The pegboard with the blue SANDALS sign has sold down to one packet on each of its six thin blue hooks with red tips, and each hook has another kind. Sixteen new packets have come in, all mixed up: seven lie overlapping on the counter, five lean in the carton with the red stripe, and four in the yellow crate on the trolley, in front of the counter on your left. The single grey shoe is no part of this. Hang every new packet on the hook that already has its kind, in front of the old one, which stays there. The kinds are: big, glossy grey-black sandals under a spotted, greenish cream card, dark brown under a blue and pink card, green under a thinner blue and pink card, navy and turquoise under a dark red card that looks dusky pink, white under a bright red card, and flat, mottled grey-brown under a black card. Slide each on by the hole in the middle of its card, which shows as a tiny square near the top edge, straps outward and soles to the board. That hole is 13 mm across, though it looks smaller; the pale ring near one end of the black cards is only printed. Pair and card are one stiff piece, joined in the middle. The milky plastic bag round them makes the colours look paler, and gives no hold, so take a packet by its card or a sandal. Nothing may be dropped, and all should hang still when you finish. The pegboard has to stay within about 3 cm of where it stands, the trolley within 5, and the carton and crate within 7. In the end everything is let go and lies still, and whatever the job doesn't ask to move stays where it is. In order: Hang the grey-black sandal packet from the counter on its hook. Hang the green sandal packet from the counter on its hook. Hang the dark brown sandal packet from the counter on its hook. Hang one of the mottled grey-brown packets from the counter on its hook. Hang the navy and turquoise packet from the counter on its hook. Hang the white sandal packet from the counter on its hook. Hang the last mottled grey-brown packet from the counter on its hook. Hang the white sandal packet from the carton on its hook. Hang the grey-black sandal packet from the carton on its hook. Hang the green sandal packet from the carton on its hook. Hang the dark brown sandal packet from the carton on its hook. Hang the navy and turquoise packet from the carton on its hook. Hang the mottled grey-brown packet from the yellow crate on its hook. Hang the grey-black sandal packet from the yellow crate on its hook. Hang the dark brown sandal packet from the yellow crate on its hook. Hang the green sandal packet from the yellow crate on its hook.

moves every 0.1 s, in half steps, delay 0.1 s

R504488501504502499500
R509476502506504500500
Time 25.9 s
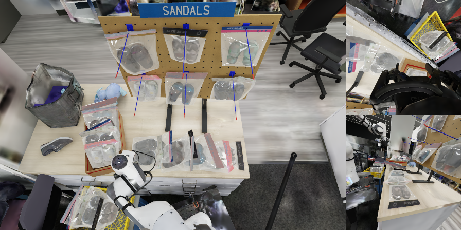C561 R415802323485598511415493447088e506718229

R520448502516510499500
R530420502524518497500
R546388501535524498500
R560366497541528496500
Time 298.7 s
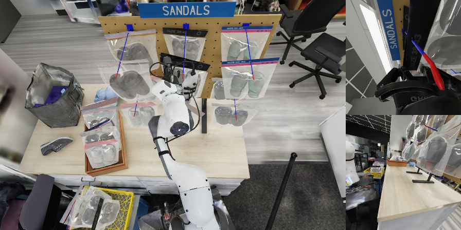C561 R481665413483502599491599497054e510717252

R497500509500500500507
R497502509
R498502509
R498502507
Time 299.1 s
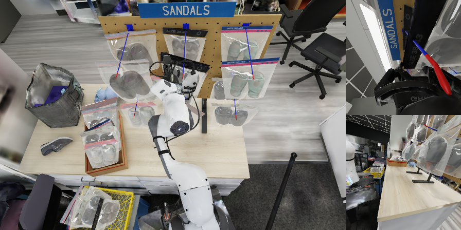C561 R481665414483502598491600497065e510717253

R499500504
hold
hold
hold
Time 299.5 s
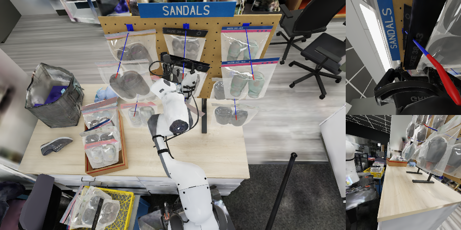C561 R480665415483502599491600497065e509717254

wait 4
R499502490
R499502484
R498502457
R494502433
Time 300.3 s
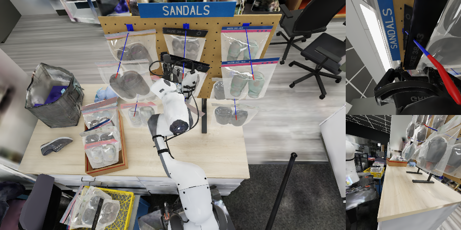C561 R480664414483501599491600497065e510717253

R495506407
R496512390
R496518389
R486532389492500500500
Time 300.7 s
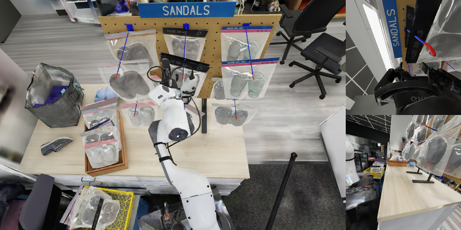C561 R479662405483499598491600499065e512717246

R475546390487500498500
R474550407486502496500
R461562426482502495500
R452574443479502494500
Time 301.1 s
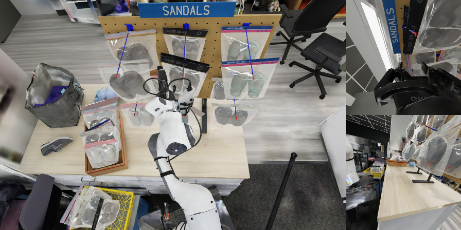C561 R475664392481503598491600496065e516718235

R450576459479502492500
R444580473479502492500
R442580482476502490500
R440582487476502490500
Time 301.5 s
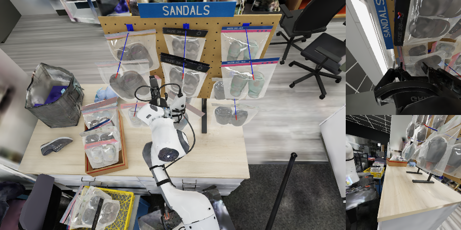C561 R466673387478513597495599486065e516719231

R455566489481504493500
R451564490481504493500
R448568493481504493500
R439574493479502492500
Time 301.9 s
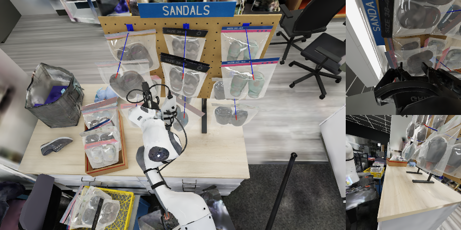C561 R458682386477523595499597476065e515719231

R450560494484502494500
R448562495484502494500
R446566493484504494500
R439574491481504493500
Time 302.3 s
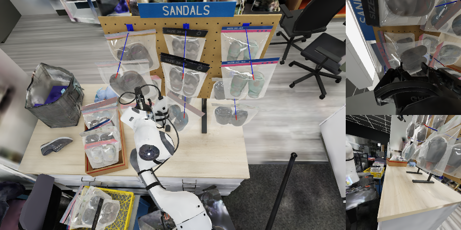C561 R449690386477531592503595469065e513718232

R450560492484504494500
R450562492486504494500
R450564492486504494500
R441570493484504494500
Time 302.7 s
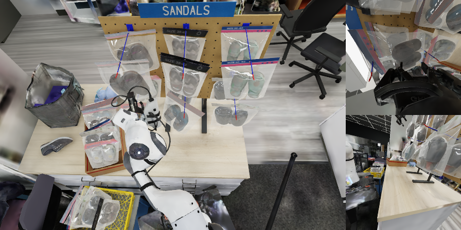C561 R440699385476539589507592462065e511718234

R454558493486504496500
R452560493488504495500
R450562494488504495500
R444570494488506493500
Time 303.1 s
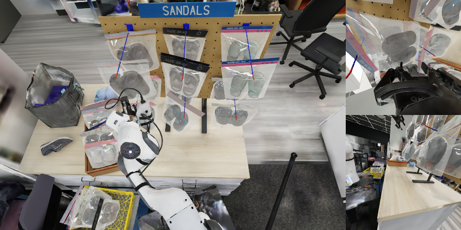C561 R430708384476546586510589455065e508717237

R455558495490506495500
R455560495490506495500
R453560495490506495500
R448566495490506495500
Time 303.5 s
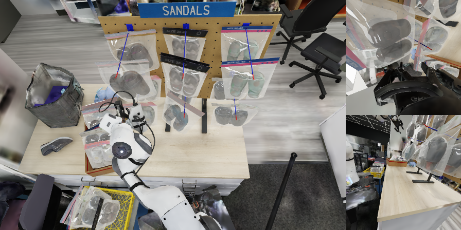C561 R422716383475550583513586451065e506716239

R459554496493508496500
R458556498494508495500
R456558499494508495500
R447566497494508495500
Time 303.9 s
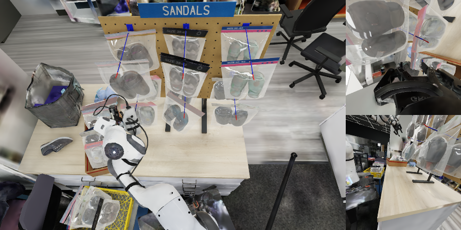C561 R413724382475554580514584447065e503716242

R460554498494508495500
R458556498496508495500
R456558499496508495500
R449562497497508497500
